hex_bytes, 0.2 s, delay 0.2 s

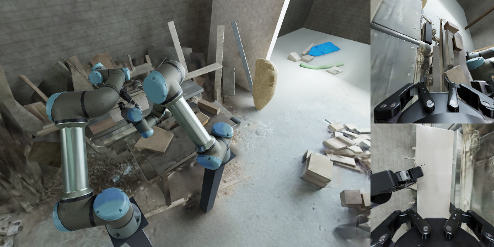R -435 820 931, -52 53 67, 33 85 -42, 85. L -379 791 999, 59 79 -16, 53 -53 -67, 56. Camera 972, 0 71 71, 100 0 0

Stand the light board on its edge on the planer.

8008008008008008007A88028047FA800800800D6C
